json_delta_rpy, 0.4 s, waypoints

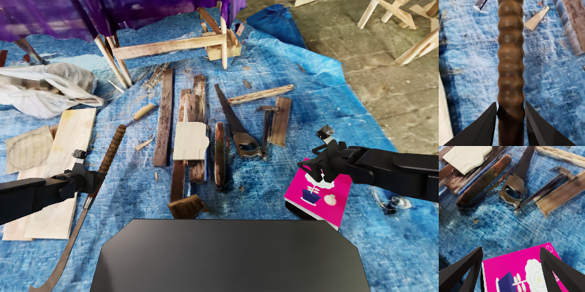R 478 -241 246, 49 41 -76, 65 -76 0, 68. L 477 469 97, 57 -10 -81, -17 -99 0, 33. Base. Camera 217 23 769, 50 0 -87, 1 -100 0

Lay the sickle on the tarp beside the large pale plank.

{"right": {"grip": 0.69}, "left": {"position": {"x": 3.4, "y": 9.9, "z": -27.1}, "rotation": {"roll": -0.7, "pitch": 0.1, "yaw": 2.4}, "grip": 0.00}}
